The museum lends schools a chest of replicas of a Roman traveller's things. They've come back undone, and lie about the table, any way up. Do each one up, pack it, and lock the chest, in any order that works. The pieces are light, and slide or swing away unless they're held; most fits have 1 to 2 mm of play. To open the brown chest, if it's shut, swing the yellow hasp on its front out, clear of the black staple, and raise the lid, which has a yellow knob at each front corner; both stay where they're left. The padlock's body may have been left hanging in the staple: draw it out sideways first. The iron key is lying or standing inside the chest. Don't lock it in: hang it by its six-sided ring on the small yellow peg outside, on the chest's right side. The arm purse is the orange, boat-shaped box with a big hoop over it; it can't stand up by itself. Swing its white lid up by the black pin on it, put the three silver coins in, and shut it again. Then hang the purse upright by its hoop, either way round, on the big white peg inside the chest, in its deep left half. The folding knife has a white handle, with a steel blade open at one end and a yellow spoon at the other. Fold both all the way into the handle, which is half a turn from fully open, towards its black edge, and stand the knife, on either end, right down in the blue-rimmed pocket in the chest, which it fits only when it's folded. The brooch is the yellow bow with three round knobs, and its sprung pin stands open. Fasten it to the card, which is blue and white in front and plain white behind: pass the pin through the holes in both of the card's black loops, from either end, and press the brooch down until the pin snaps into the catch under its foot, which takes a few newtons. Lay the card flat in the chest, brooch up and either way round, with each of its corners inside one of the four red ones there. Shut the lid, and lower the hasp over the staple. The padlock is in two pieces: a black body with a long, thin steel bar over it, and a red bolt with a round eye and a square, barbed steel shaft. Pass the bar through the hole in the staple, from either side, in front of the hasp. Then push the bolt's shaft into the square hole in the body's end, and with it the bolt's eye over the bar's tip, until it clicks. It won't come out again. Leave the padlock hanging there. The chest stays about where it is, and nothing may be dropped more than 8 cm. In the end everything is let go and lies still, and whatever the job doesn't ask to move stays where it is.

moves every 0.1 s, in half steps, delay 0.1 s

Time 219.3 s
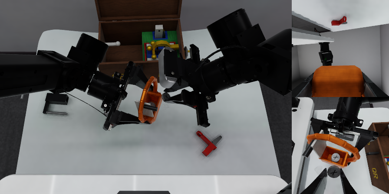C565 R511622305429571498498500600021 L505636305589537473531495595072

R494498500
R494498500
R494498500
R494498500
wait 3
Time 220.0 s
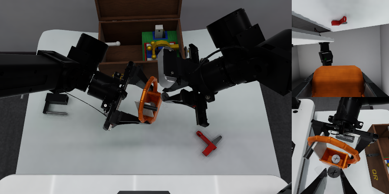C565 R510622305428570498497500600021 L505636305589537473531495595072

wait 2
R483516500
R464530501502500499490
R465532502
R473526508
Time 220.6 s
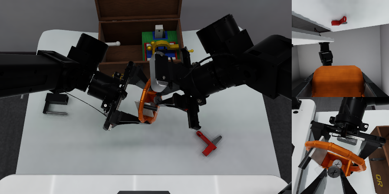C565 R505626304428569496496501600021 L505636305589537473531495595072

R486516509504502499514
R496508508503502497511
R503502508503502497507
R504502505
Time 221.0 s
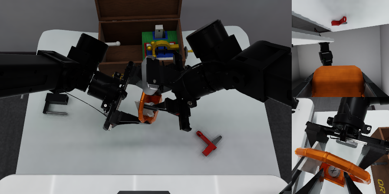C565 R503628305428569497496500600031 L505636305589537473531495595072

R504502505
R504502505
R504502505
R504502505
R517488505
R531474503
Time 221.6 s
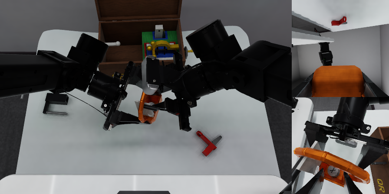C565 R504628305429570497496500600031 L505636305589537473531495595072

R539462503
R538462499
R523476494
R508490493
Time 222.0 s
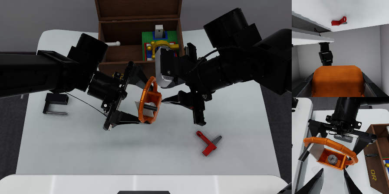C565 R511621306429571499498499600031 L505636305589537473531495595072

R500496496
R499496496
R499496496
R499496496
R499496496
R499496498
hold
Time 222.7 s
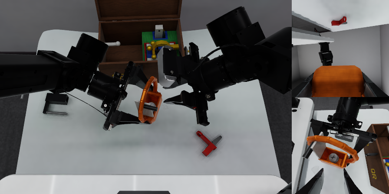C565 R511621306429571498497500600031 L505636305589537473531495595072

hold
hold
R513464484503512508491
R526430471505524513491
R525430457504534516495
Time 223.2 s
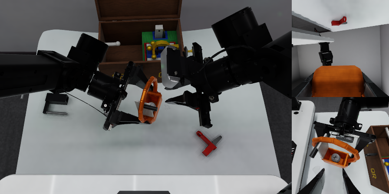C565 R513614303425566504503496600023 L505636305589537473531495595072

R518456451501538515500
R507488467500532511500
R497504492501524508500
R494514502501520504500
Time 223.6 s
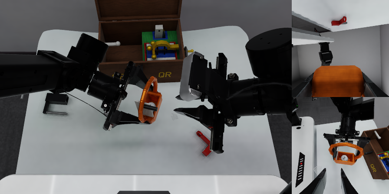C565 R514609294422560517519496598023 L505636305589537473531495595072

R494510502503516503500
R492508503504516505500
R492510503504516505500
R495506504504514505500
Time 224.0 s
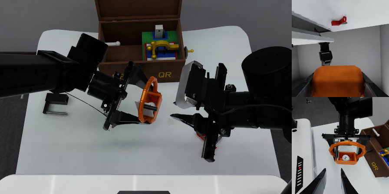C565 R513611293422558524526496596023 L505636305589537473531495595072

R498502507503510503500
R499500509503506501500
R499500509
R501500508
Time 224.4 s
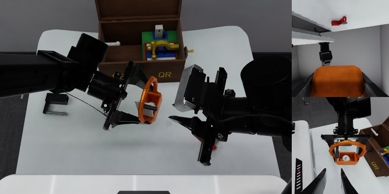C565 R513611293422557526529496596023 L505636305589537473531495595072

R501500508
R501500508
R501500508
R501500508
R500500506
R500500504
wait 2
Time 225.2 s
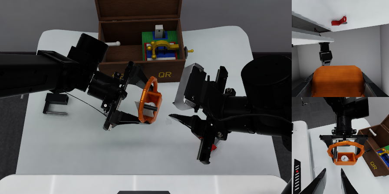C565 R513611294422557527530495595023 L505636305589537473531495595072

hold
R477516508
R456532514503502501500
R455532517
R461518516
R478506510501500504495
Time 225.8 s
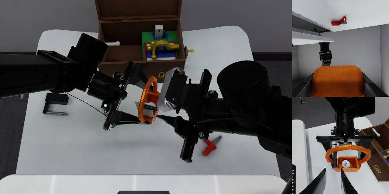C565 R505617296423557528530494595023 L505636305589537473531495595072

R491502503501500502495
R498498501500500500491
R500500500500500500491
R500500500500500500493
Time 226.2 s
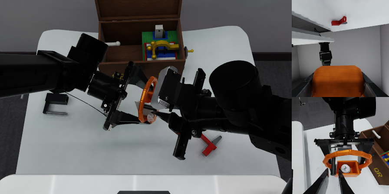C565 R504618296422556528530494595011 L505636305589537473531495595072

R500498500500500500495
R500498500500500500495
R500500500500500500495
R500500500500500500495
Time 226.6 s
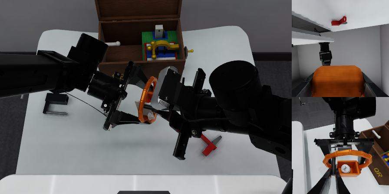C565 R504618296422556528530494595008 L505636305589537473531495595072

R500498500500500500495
R504500511500500500506
R508502521
R510506528
R513510536
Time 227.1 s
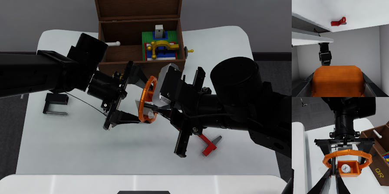C565 R504618298421556525529498596008 L505636306589538474530495595072

R518518542507502495500 L500496496
R522524547509504495500 L502494493
R521528539507504495500 L503492490497504497490
R516528526505502496500 L504492492
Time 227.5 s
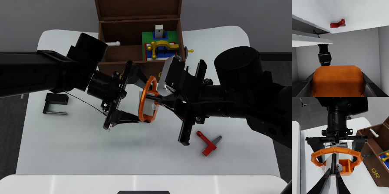C565 R507621304421556526529497596008 L505636306588539474530495595072

R513526519 L502494495
R512520515505502496500 L503492497
R511522513504504494500 L504490494498504494490
R512524510504504494500 L504488494498504494490
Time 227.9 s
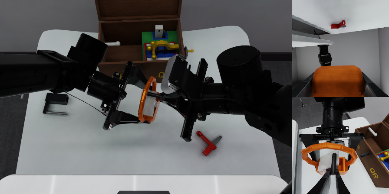C565 R508623306420554526528497596008 L504637306588540475530495595072

R513526512504504494500 L504488494498504494490
R512528510502502493500 L505488496498504494490
R514528510502502493500 L505488496500504494490
R513526506502502493500 L505488496500502494490
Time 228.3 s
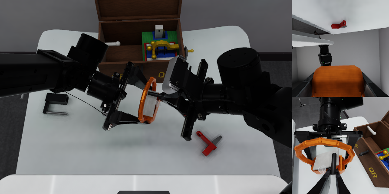C565 R508626307420554527529496596008 L504637306588540474530496595072

R510520505502502493500 L505488496500502494490
R508514504500502494500 L503488497500502494490
R507512502500502494500 L504488499500502494490
R507512502 L504488499500502494490
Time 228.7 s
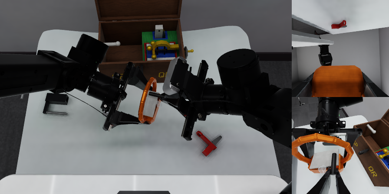C565 R509627308421555527529495596008 L505637306588540474530496595072

R507510502 L504488499498502494490
R507510502 L504488499498502494490
R507510502 L503488497498502494490
R507510502 L503488497498502494490
R507512502 L503488497498502494490
R507510502 L504488499498502494490
R507508502 L504488499500502494490
R504508500 L504488499
R504506500 L502490499
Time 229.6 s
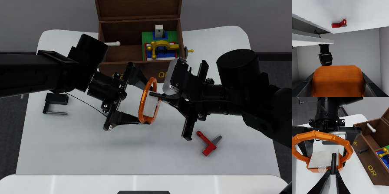C565 R509628308421556527529495595008 L505637306588539474530495595072

R504506500 L502492499
R504506499 L502492499
R502504499 L502494499
L500494500
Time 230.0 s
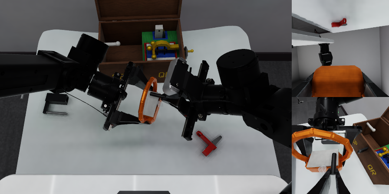C565 R510628308422556527530495595008 L505636305589538473531495595072

R502504499 L500494500
R502504499 L500494500
L500494500
L500494500
R503504501 L502494499
L500494500
L500494500
L500494500
L500494500
L500496500
hold
R502512499
R504524499
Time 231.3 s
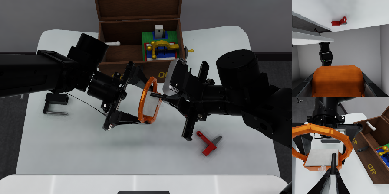C565 R510629308422556528530495595008 L505636305589537473531495595072

R502518499
R504514499 L503496501
R506512498499502496514 L503494501
R506512498497502497508 L504494499
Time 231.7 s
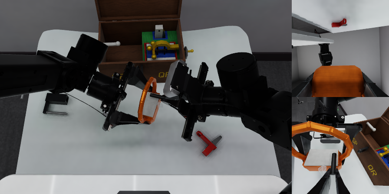C565 R510631308422556528530493595012 L505636305589537473531496595072

R501506497
R495494498 L498510507503498508490
R493492498 L498512507503498508490
R492492496 L500512506503496508490
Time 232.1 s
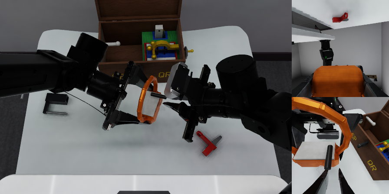C565 R511633308424558529531494595016 L505634305589534471532496595072

R492492496 L500514506503496508490
R492484496501496504506 L498514507503496508490
R490476495501496504506 L498514505503496508490
R504468492 L498514507503496508490
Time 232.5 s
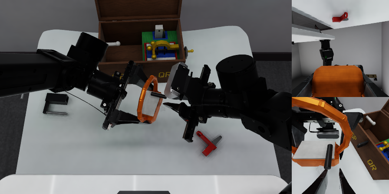C565 R511632308424558529531494595021 L505634305589534471532495595072

R519464487 L498516507503496508490
R528464483500496504500 L498516507503496508490
R527466480498496505500 L498516507503496508490
R513476484498496505500 L498518507503496509490
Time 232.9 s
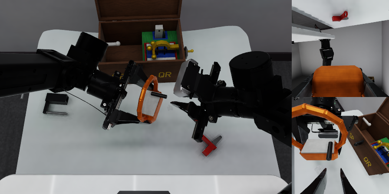C565 R517627307425558530532493594021 L505633305590533471532495594072

R498484488498494505500 L498518507503496509490
R491488493500494504500 L498518507502496510490
R492486495500496506500 L496518508502496510490
R492488495500496506500 L496518508502496510490
